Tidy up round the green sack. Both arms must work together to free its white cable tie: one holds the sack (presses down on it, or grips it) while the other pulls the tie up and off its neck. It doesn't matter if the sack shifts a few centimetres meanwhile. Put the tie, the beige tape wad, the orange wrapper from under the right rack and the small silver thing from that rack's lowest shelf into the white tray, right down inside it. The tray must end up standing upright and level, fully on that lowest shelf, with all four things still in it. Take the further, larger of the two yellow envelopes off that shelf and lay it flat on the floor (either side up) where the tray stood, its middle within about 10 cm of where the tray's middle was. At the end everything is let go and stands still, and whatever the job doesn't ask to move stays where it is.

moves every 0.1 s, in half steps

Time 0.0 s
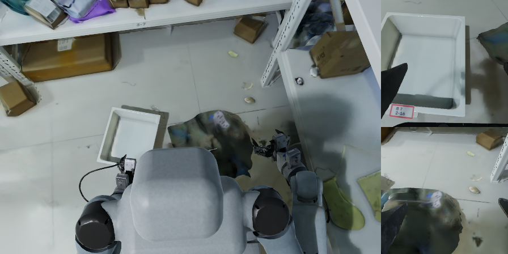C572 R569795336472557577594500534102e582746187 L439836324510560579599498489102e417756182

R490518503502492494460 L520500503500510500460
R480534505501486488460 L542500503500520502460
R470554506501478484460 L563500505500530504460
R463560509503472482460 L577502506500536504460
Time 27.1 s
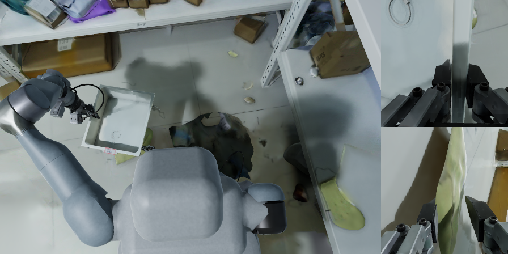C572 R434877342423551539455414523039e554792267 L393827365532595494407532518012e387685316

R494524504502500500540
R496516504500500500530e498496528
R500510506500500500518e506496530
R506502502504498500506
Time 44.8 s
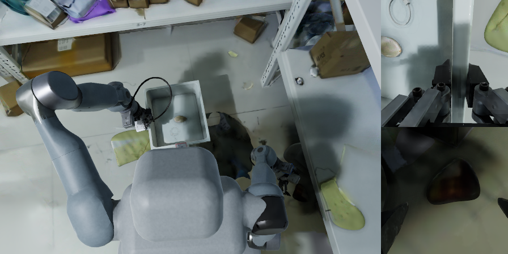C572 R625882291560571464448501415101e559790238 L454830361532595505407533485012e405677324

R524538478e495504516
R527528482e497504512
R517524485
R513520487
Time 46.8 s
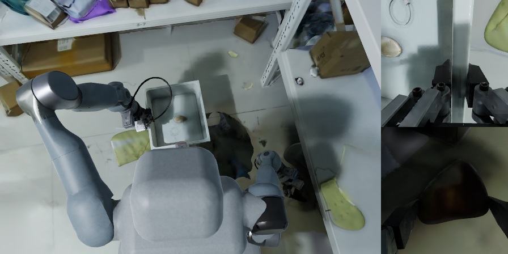C572 R631890286560571463447501415079e560791240 L454830361532595505407533485012e405677324

R491490511502492502490
R482480521504486504490
R465468537506476504490
R451460548506470504490
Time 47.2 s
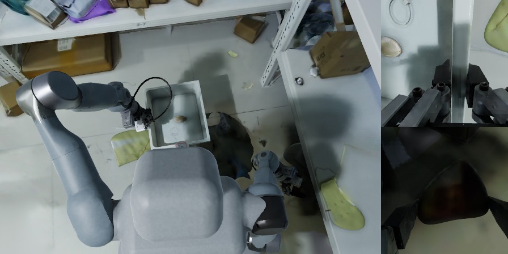C572 R627885292562573473457503410079e560790235 L454830361532595505407533485012e405677324

R436448563508464503490
R427440572508460503490e522480448
R416434578508458503490e533478453
R416430582510454503490
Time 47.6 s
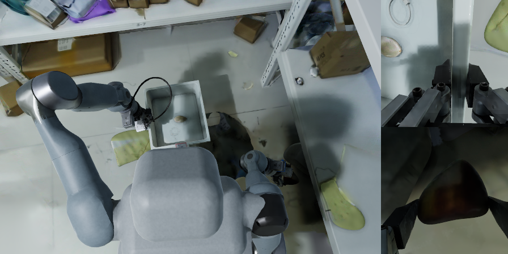C572 R613873306565576495483507402079e562786226 L454830361532595505407533485012e405677324

R410430585510454503490
R412428581508456501490
R410426581508456503490
R410426579508456503490
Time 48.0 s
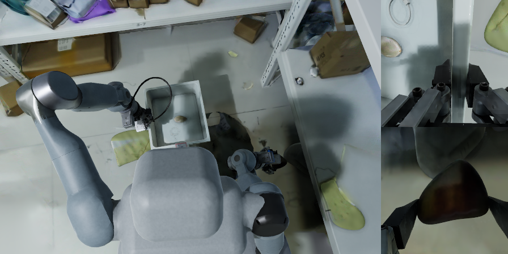C572 R596859323561577519515513402079e566784222 L454830361532595505407533485012e405677324

R411422577508454501490
R411420577508454503490e536490503
R411418573508452503490
R409418571506452504490
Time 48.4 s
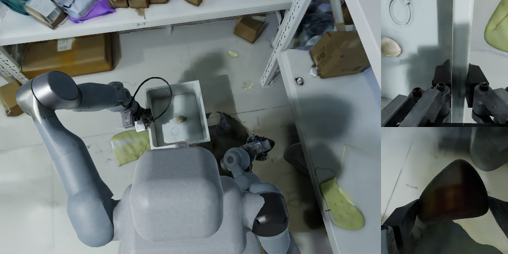C572 R578843338550576541546517413079e573782222 L454830361532595505407533485012e405677324

R405420567506454504490
R403418569508454503490e505506520
R396422564506454502490e494512523
R394424558506456502490
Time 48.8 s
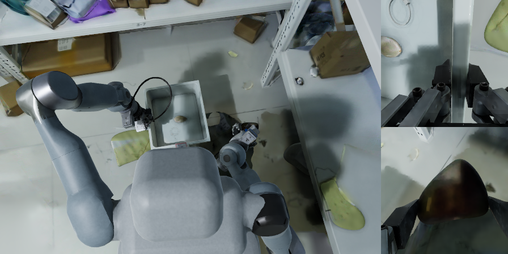C572 R559828351532575558572521433079e575783228 L454830361532595505407533485012e405677324

R388430556506458502490
R386434553506460502490
R381442549504462502490e478524560
R377446547504464502490e475524570
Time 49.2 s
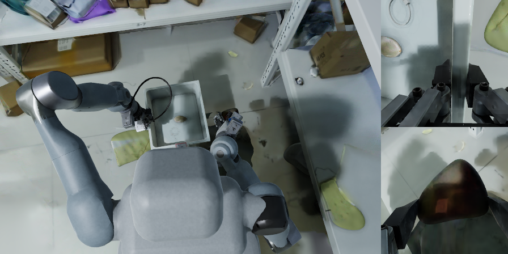C572 R536816361514574566587523457079e574787240 L454830361532595505407533485012e405677324

R371456546504466502490
R371462546504466502490
R369478542502466500490e483510598
R369488544502468500490e486504605
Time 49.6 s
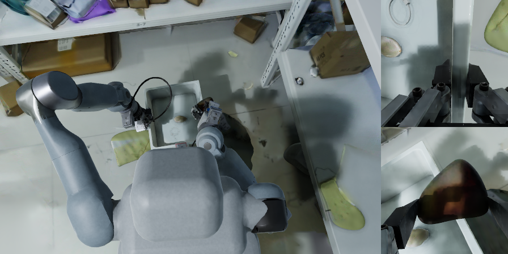C572 R510810370497573569595524479078e569790256 L454830361532595505407533485012e405677324

R375512543500470496490
R377532541498470496490
R398556532496476496490e488490579
R422570528496482494490e502486574
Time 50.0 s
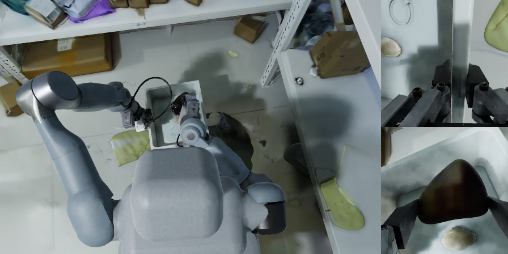C572 R487817378485574566597523496078e565790272 L454830361532595505407533485012e405677324

R451572522495488492490
R469566512496492494490
R481552507498494496490e513486539
R486544505498496496490e521482545
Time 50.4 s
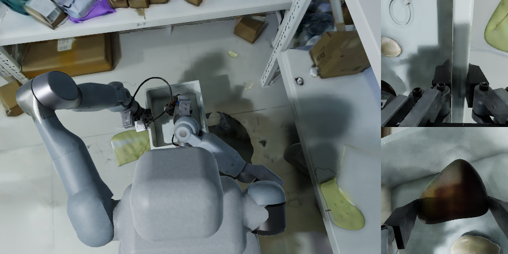C572 R481829381484576563598520501078e566787280 L454830361532595505407533485012e405678324

R492534507498496494490
R492530503
R494516500e507492516
R496506498e509492513
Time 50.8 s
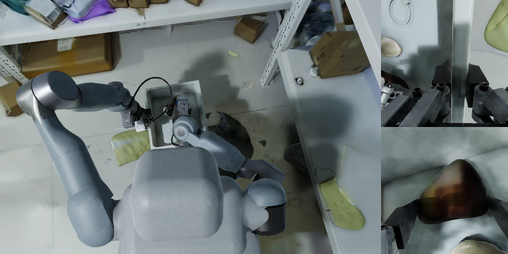C572 R480834382484577562598519501078e567786284 L454830361532595505407533485012e405678324

hold
hold
R498502496
R498502496
hold
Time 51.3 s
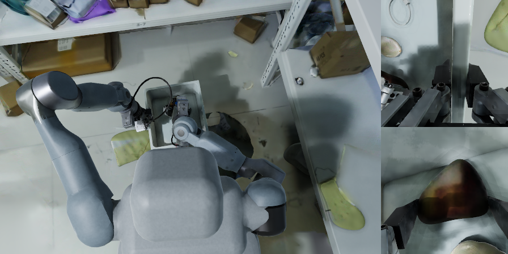C572 R480834381484577562598519502078e568785285 L454830361532595505407533485012e405678324

hold
hold
R500500500500500500524
R500500500500500500524
R500500500500500500521
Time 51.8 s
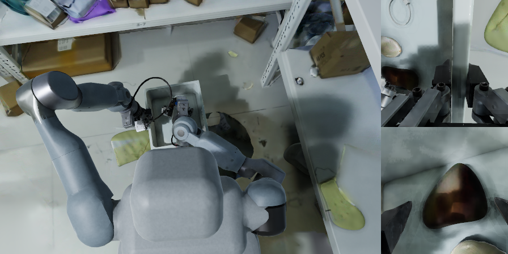C572 R480834381484577562598518502097e568785285 L454830361532595505407533485012e405678324

R500500500500500500507
hold
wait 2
R506478500502498498500
R512456499504498496500
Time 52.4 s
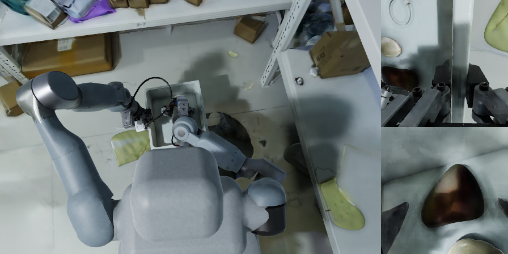C572 R481832381485577562599517503101e569785286 L454830361532595505407533485012e405678324

R522430502508498495500
R534416505510498495500e540478523
R563408507510500495500e560470522
R581402510510502493500
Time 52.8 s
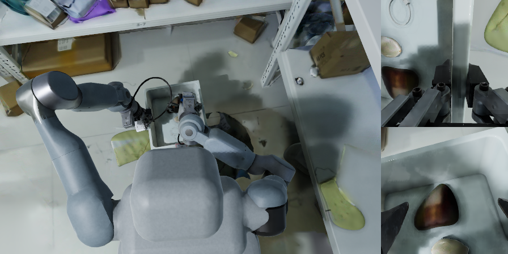C572 R491817381489574566599512503101e577781288 L454830361532595505407533485012e405678324

R599412509510506495500
R609420510510508495500
R623440507506510496500e591448489
R623450509506512498500e595440487
